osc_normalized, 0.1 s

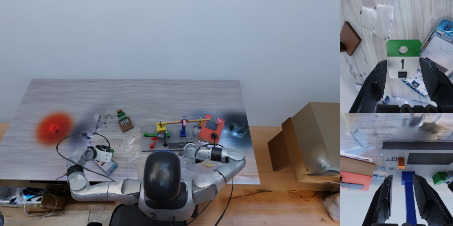R 256 -102 73, 50 2 -87, -4 100 0, 26. L 214 336 65, 35 -30 -89, -89 19 -41, 45. Camera -99 -28 1049, 50 3 -87, 2 -100 -2

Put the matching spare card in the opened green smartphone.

[0.000, 0.000, 0.000, 0.000, 0.000, 0.000, 0.34, -0.024, 0.036, -0.021, 0.116, 0.083, -0.148, 0.99]
